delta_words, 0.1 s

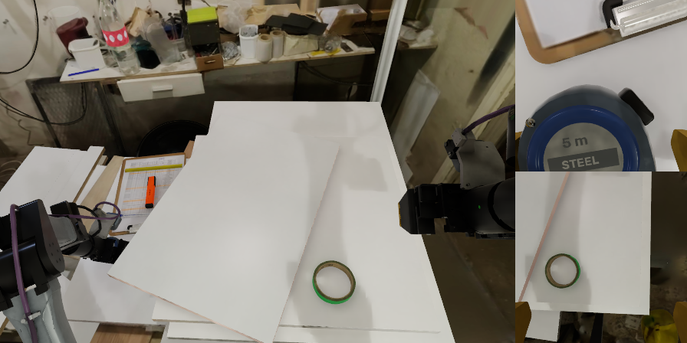R 274 408 264, -1 88 47, 100 2 -2, 93. L -422 849 436, 10 92 37, 98 -4 -18, 89. Camera 712, 0 76 65, 100 1 0

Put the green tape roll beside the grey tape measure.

L right 1 up 104 away 5 tipaway 2 tipleft 1 close 19
